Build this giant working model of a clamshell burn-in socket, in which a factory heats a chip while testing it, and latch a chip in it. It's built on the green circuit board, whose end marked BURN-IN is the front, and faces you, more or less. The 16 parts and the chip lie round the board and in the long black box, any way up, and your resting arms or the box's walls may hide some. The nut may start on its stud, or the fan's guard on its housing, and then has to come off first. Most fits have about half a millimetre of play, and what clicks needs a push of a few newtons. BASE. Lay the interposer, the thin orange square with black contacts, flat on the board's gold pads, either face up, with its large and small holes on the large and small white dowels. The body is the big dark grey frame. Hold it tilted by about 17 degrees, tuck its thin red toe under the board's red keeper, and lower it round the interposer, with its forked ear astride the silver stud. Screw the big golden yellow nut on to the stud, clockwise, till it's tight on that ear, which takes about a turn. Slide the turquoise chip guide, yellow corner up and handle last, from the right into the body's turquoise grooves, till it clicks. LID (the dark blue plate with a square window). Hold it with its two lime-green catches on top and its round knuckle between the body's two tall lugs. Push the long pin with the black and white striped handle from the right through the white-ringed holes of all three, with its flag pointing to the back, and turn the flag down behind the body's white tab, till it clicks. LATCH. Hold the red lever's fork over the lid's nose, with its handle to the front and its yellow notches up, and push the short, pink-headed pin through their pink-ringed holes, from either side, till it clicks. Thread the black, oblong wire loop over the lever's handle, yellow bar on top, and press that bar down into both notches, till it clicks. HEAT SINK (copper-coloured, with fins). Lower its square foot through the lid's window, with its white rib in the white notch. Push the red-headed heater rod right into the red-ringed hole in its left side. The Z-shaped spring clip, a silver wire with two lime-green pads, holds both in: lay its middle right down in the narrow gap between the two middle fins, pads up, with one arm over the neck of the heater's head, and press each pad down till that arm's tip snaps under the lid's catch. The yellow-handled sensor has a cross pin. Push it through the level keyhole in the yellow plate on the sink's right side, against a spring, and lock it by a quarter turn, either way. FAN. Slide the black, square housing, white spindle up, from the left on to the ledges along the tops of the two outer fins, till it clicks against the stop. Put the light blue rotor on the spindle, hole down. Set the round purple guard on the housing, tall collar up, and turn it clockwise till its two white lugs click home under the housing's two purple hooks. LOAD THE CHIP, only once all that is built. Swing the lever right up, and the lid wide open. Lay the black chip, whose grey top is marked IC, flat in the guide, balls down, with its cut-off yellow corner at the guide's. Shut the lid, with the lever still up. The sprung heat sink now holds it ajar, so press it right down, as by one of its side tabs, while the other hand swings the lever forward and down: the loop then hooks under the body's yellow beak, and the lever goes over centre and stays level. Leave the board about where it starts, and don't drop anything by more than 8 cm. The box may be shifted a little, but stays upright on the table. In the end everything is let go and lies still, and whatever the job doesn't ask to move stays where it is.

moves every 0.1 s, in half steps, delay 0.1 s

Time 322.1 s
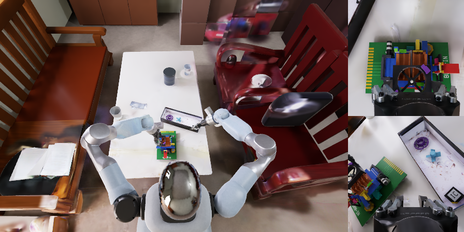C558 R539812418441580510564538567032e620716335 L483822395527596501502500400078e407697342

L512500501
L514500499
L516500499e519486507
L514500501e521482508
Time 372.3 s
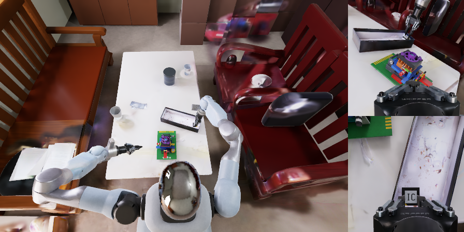C558 R550827437485599498505503600025e585718357 L454805376582547533550468420000e370705291

R494452479497514510490e556478482 L549554484514520495500
R490454477497514512490 L547550484512518495500
R482460475495516514490 L547550486514518495500
R486468471495520516490 L551552486517520493500
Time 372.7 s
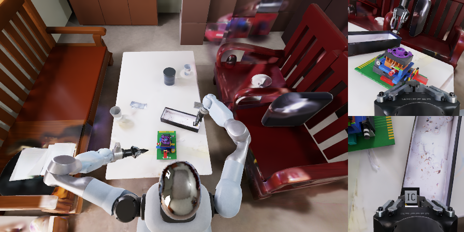C558 R548819432477597497517507598025e594714353 L464814373588539527538477410000e375709307

R490474473495518514490 L547550486515518493500e519564544
R486472471495518514490 L547552486514518495500e516572529
R484470469495520516490 L549548490519518493500
R488472471495518514490 L551544492517518493500
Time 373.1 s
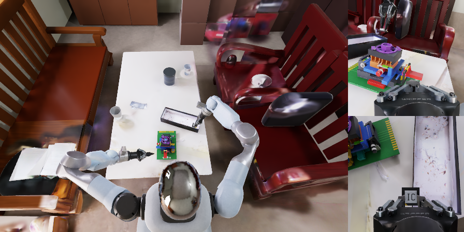C558 R547815427469595497528512595025e602712349 L473822370592533519525485404000e379719315

R486472471495518514490 L547548490515518493500
R484468471495520516490e538480471 L551550490517520493500e516592499
R490472473495518514490e534476473 L547546492517516493500
R493472465495520514490 L526524500508506495500
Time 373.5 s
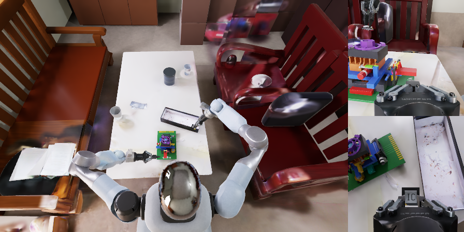C558 R544809421458591499540520589025e611710343 L483831367596527509510497401000e384733320

R487466457493526519490 L508506503
R490476471495516514490
R488480473495512510490e520476479
R486476473495516512490e522470474
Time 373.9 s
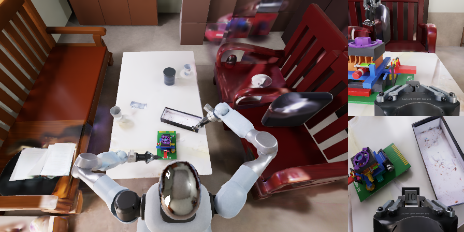C558 R543805414449586502550528582025e620710335 L485833367596526508509499400000e384738319

R498476474497516512490
R497486484497508508490
R495488486498508506490e505478490
R491486487498510506490e505470490
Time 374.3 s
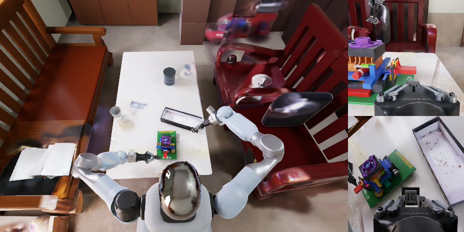C558 R541801410443582505556534576025e624707330 L485833367596526508509498400000e385738320

R499488486498508504490
R499488490498506504490
R499490492498506504490
R496488494500506504490e496468496
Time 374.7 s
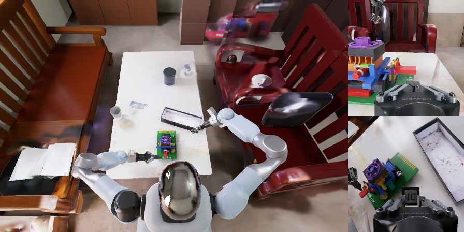C558 R541799407441580507559538571025e625703328 L485833367596526508509498400000e385738320

R496488494500506506490e494460498
R502490494500504502490
R504494498
R500494500
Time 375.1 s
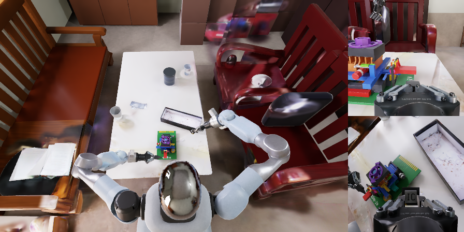C558 R540798405439579508560540569025e625699327 L485833367596526508509498400000e385738320

Re494484504
Re494484504
R502496504
R500496504
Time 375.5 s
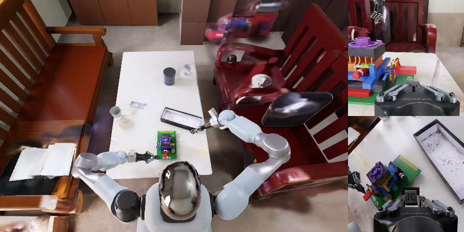C558 R540798405439579508560540569025e625697327 L485833367596526508509498400000e385738320

hold
R504500502
hold
hold
hold
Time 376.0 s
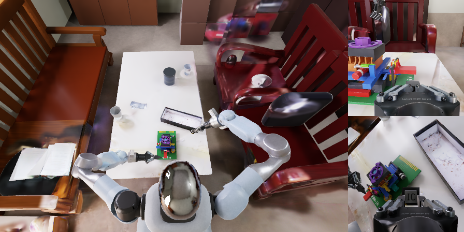C558 R540798405439579508560540569025e625697327 L485833367596526508509498400000e385738320

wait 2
L522506502
L544512505
L538490497
L517466493
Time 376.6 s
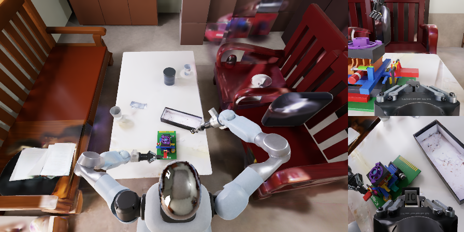C558 R540798405439579508560540569025e625697327 L491833368596525508509499400000e386739322

L502452504
L503448512
L502452522e496464506
L502458532e499468510
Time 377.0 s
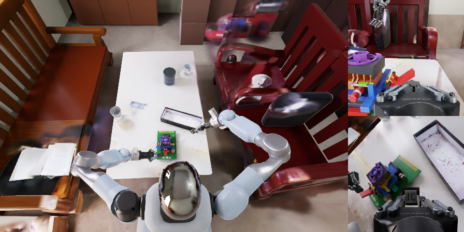C558 R540797405439579508560540569025e625697327 L492825369596525508509498400000e385734321

L500474530
L500486524
L498490522
L500492520
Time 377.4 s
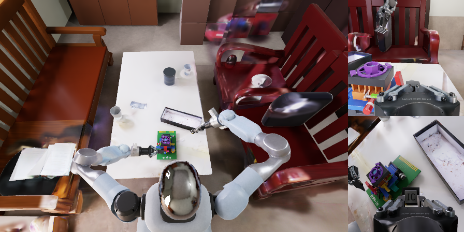C558 R540797405439579508560540569025e625697327 L492820374597525508509498400000e385731323

L499494518
L499496514
L499498514
L501498516
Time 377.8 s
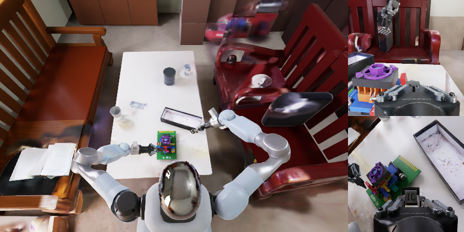C558 R540797405439579508560540569025e625697327 L492819377597525508509498400000e386731324

L499498514
L499498510
L498500504
L500498502
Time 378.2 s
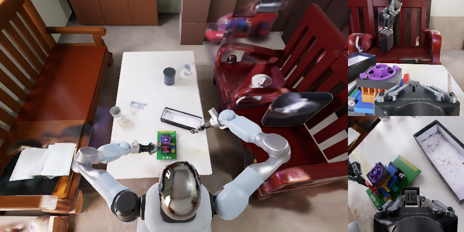C558 R540797405439579508560540569025e625697327 L492819379597525508509499400000e386730324

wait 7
L471492492
L443484484500500502500
L451490486
L472500494513500509520
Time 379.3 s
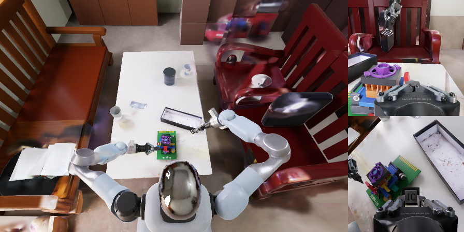C558 R540797405439579508560540569025e625697327 L485817378596526509509499400000e383728321

L476506496527500514520
L478504502533496517517
L488508501533496517505
L496508498531498514500
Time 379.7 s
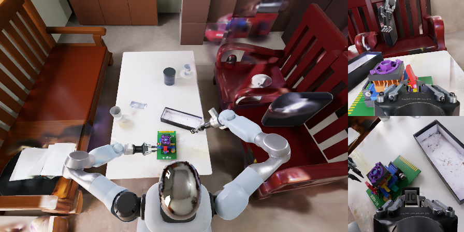C558 R540797405439579508560540569025e625697327 L480819379593534517510520403019e379725316

L494510500531498516500
L494510500531498516500
L496506502531498514500
L494510502531498516500
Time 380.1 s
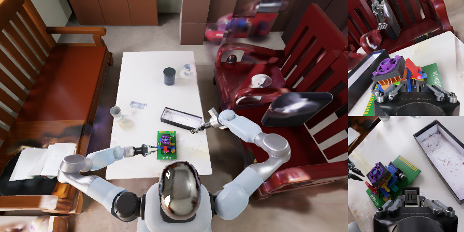C558 R540797405439579508560540569025e625697327 L478822380587541529507548412020e376723310

L494514500531498516500
L496512500531498516500e498490496
L494512498531496516500e500488502
L494514496531498516500
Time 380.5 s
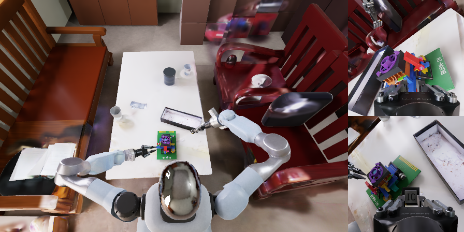C558 R540797405439579508560540569025e625697327 L475824382581543540502566425020e375723307

L494514496529498516500
L492516495527498516500
L494516494523498514500e507496517
L494514494517498509500e512492525
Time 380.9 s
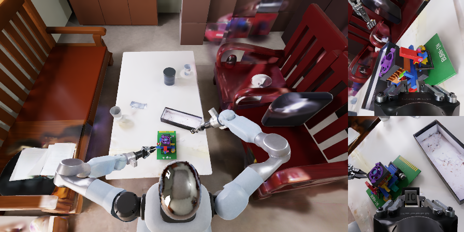C558 R540797405439579508560540569025e625697327 L473826383575542552495581442020e374723307

L498514494517500511500
L494514498519500513500
L496514494519500511500
L499512492510500505500e509500519
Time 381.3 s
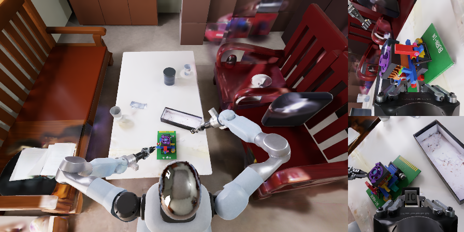C558 R540797405439579508560540569025e625697327 L472827384570539559488589455020e376723310

L503510490e509496517
L502506496
L500504498
L498504498
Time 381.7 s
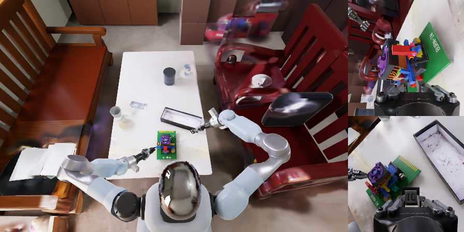C558 R540797405439579508560540569025e625697327 L472828383570538560487590458020e377723312

L498504498
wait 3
L511508509
L521512516
L523510516
L517508513e523498538
L509506509e521492536
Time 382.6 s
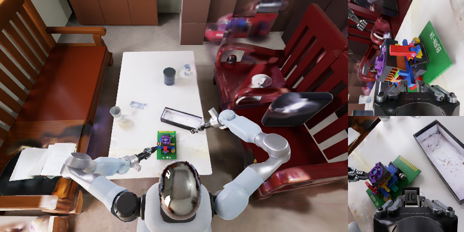C558 R540797405439579508560540569025e625697327 L476831386570538560488589457020e380723317

L508490507492498501500
L503476508482494503500
L510472505490498499500
L508480505
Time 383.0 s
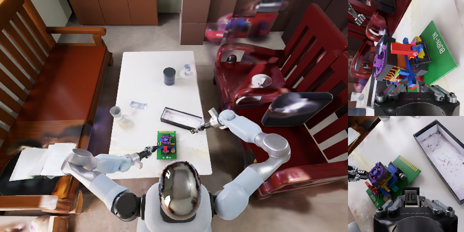C558 R540797405439579508560540569025e625697327 L476830387568545558487585450020e381720319

L504490502
L504492504
L504492504
L504492502
L504492502
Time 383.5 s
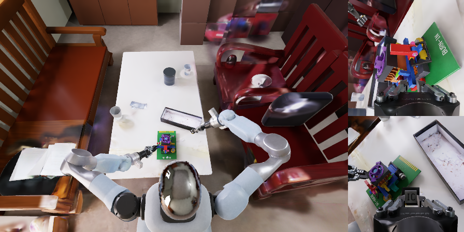C558 R540797405439579508560540569025e625697327 L477829387568544558487585450020e381719319

L504494502
L502496502
L502496502
hold
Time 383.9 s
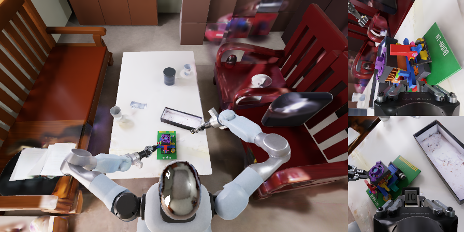C558 R540797405439579508560540569025e625697327 L477828387569544558488586450020e381719318

hold
L499478508484494501500
L499454516468490502500
L502434528466488499500
